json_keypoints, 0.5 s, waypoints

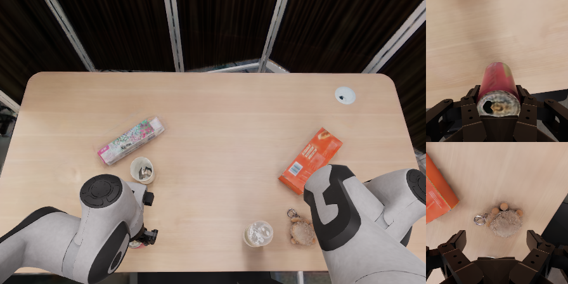R 251 -387 115, -4 17 -98, -96 -28 -1, 85. L 237 119 99, -20 5 -98, -24 -97 0, 48. Camera 191 -74 890, 37 -4 -93, -7 -100 2
{"right": {"points": [256.0, -406.8, 233.5, 301.6, -372.0, 115.8, 200.7, -401.0, 114.9]}, "left": {"points": [260.5, 112.4, 216.1, 228.2, 85.7, 98.6, 244.8, 151.7, 98.8]}}

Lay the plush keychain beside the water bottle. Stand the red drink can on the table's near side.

{"right": {"points": [272.1, -417.3, 253.5, 316.8, -382.4, 135.5, 216.3, -411.3, 135.2]}, "left": {"points": [247.4, 62.8, 185.1, 214.7, 35.4, 67.9, 230.8, 101.4, 67.7]}}
